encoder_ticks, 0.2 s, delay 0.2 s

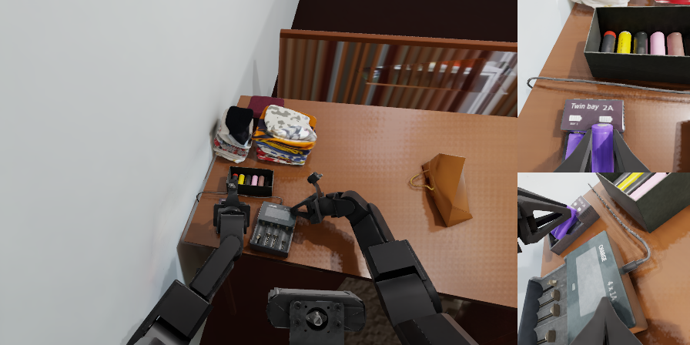R joints -39 7 18 -38 -53 56 56, 530 -28 44, 11 88 -46, 76 -38 -53, 0. L joints 20 -11 -32 84 8 34 -52, 533 164 50, 76 13 -64, 8 -99 -11, 17. Camera 0 48 871, 63 4 -77, 5 -100 -1
1601,2126,2256,1620,1443,2689,2684,0,2281,1923,1684,3008,2138,2430,1458,17

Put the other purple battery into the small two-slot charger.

1616,2130,2260,1631,1450,2682,2686,0,2271,1922,1673,2990,2135,2429,1414,0
